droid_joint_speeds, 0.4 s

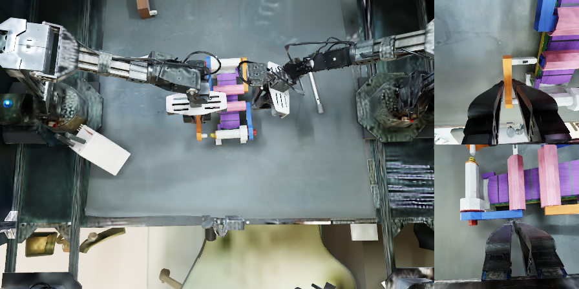R joints -11 0 43 61 22 -60, -4 -71 67, -24 58 -78, 96 5 -26, 0. L joints -2 12 15 -6 61 -93, -42 86 68, -10 -1 -99, 5 -100 0, 11. Camera -291 28 1039, 18 1 -98, -1 -100 -1

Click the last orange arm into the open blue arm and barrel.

[0.00, 0.00, 0.00, 0.00, 0.00, 0.00, 1.00, 0.00, 0.05, -0.08, 0.00, 0.03, 0.00, 1.00]
